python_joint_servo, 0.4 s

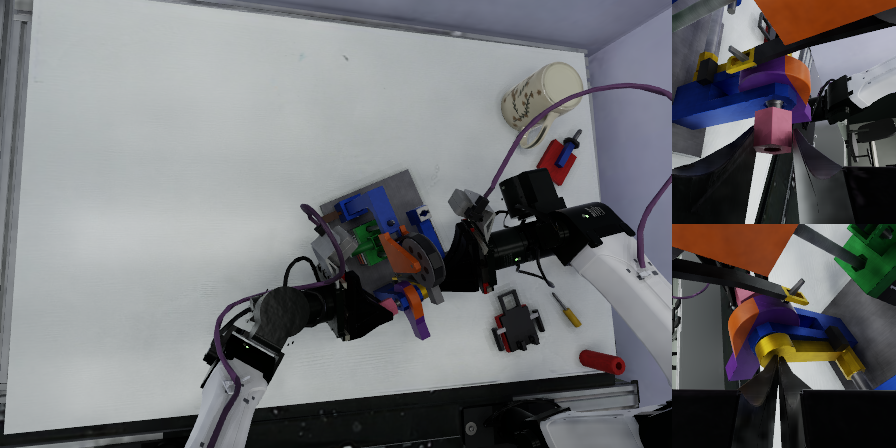R joints 12 111 79 -65 -69 -42, 270 -96 122, -24 90 -36, 62 -14 -77, 0. L joints -32 99 31 59 47 -57, 239 -12 118, 19 -98 -11, -42 -18 89, 26. Camera 297 199 700, 12 -23 -97, -2 -97 23
right.servo_j([0.209, 1.945, 1.371, -1.128, -1.203, -0.737])
right.gripper.move(0.000)
left.servo_j([-0.554, 1.733, 0.539, 1.029, 0.822, -1.002])
left.gripper.move(0.026)

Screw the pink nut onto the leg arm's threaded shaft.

right.servo_j([0.208, 1.944, 1.371, -1.127, -1.203, -0.737])
left.servo_j([-0.620, 1.584, 0.559, 0.781, 0.683, -0.591])
left.gripper.move(0.021)
